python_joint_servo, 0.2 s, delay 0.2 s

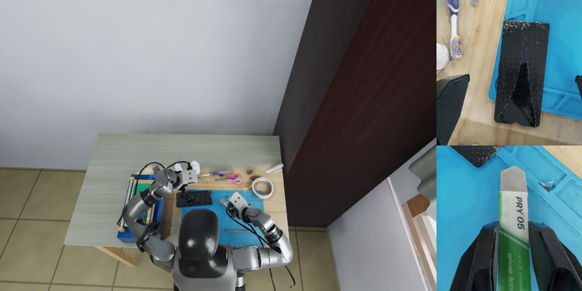R joints -21 -48 -7 -46 65 78 8, 239 -96 38, 46 57 -68, 75 -66 -4, 21. L joints -95 64 -51 -12 -33 71 -69, 289 76 125, 13 -48 -87, -98 -19 -4, 81. Camera -157 -50 1129, 55 1 -84, 1 -100 0
right.servo_j([-0.375, -0.842, -0.123, -0.796, 1.135, 1.365, 0.142])
right.gripper.move(0.021)
left.servo_j([-1.652, 1.109, -0.885, -0.208, -0.581, 1.240, -1.201])
left.gripper.move(0.081)

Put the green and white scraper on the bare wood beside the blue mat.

right.servo_j([-0.063, -0.949, -0.438, -0.867, 1.250, 1.242, 0.124])
right.gripper.move(0.010)
left.gripper.move(0.082)
